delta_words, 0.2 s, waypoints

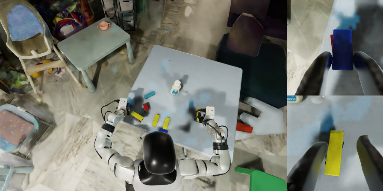R 367 912 360, 4 65 76, 100 -1 -5, 47. L -126 962 423, 11 77 63, 98 1 -18, 26. Camera 1019, 0 88 47, 100 0 0

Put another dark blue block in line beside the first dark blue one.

R right 0 tipaway 0 open 1 L right 22 up 37 near 4 cw 6 close 26
